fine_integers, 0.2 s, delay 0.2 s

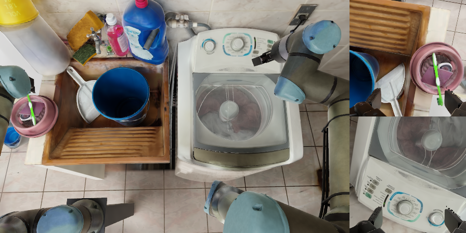R 555 -378 297, 45 -1 -89, -33 93 -17, 88. L 434 506 278, 9 0 -100, -15 99 -2, 88. Camera 73 -22 991, 34 -2 -94, -2 -100 1
55504,-37838,29727,-5063,26308,-1316,8752,43408,50600,27791,-2382,30475,-148,8760

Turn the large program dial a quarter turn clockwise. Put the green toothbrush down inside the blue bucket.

65326,-36797,22297,-7861,25937,-1760,8752,46782,56444,19957,-3759,32710,-614,8760
